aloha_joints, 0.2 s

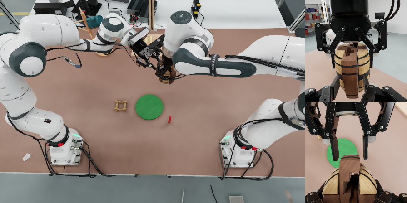R joints 53 -13 6 -121 0 115 14, 261 -80 369, 8 9 -99, 72 -69 -1, 83. L joints -14 16 -29 -108 -67 103 119, 301 -37 375, -64 -71 -30, -74 67 0, 48. Camera -281 -27 1123, 44 2 -90, 2 -100 -1
[-0.240, 0.282, -0.510, -1.887, -1.170, 1.794, 2.083, 0.53, 0.925, -0.234, 0.110, -2.118, -0.004, 2.006, 0.240, 0.93]

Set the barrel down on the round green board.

[-0.227, 0.285, -0.503, -1.877, -1.154, 1.772, 2.070, 0.53, 0.925, -0.234, 0.110, -2.118, -0.004, 2.006, 0.240, 0.49]
